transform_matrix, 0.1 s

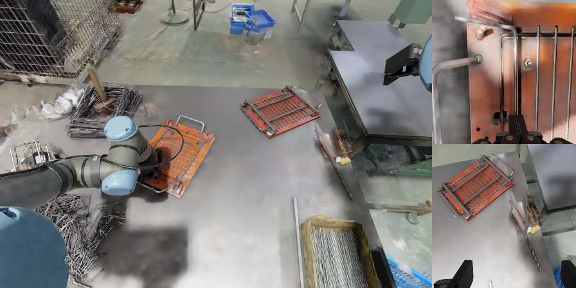R 544 -421 485, 47 -9 -88, -19 -98 0, 88. L 555 197 39, 16 -6 -99, 92 -35 17, 3. Camera 159 -50 768, 60 4 -80, 6 -100 0
right matrix: 0.863 -0.186 0.470 0.544 -0.164 -0.983 -0.086 -0.421 0.478 -0.003 -0.879 0.485; gripper: 0.088
left matrix: 0.357 0.921 0.159 0.555 0.934 -0.352 -0.058 0.197 0.002 0.169 -0.986 0.039; gripper: 0.003

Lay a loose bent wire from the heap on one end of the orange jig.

right matrix: 0.863 -0.187 0.470 0.543 -0.166 -0.982 -0.088 -0.421 0.478 -0.002 -0.878 0.485
left matrix: 0.357 0.921 0.159 0.555 0.934 -0.352 -0.057 0.197 0.003 0.169 -0.986 0.036; gripper: 0.000
